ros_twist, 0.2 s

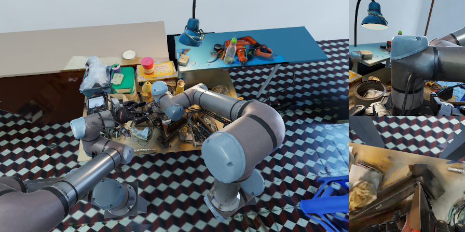R 359 51 71, -14 -3 -99, -20 98 0, 45. L 349 122 300, 45 -84 -32, -84 -51 17, 64. Camera -118 30 1006, 50 -3 -86, -8 -100 -1

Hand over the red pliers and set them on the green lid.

right_twist: {linear: {x: -0.004, y: 0.000, z: -0.012}, angular: {x: 0.00, y: 0.00, z: 0.00}}
right_gripper: {position: 0.046}
left_twist: {linear: {x: 0.000, y: 0.000, z: 0.000}, angular: {x: 0.00, y: 0.00, z: 0.00}}
left_gripper: {position: 0.064}
